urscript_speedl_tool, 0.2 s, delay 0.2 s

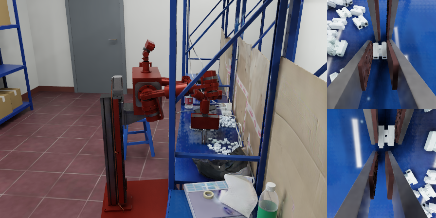R 240 790 1586, -1 100 0, 100 1 -8, 8. L 248 787 1622, -6 61 -79, -100 0 7, 16. Base. Camera 804, 0 34 94, 100 0 0

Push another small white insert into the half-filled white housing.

speedl(in_tool([0.027, 0.003, 0.001, -0.01, 0.00, -0.02]), a=5) # right
rq_move(237) # right
speedl(in_tool([0.000, 0.000, 0.000, 0.00, 0.00, 0.00]), a=5) # left
rq_move(234) # left
set_base([0.000, 0.000, 0.00])
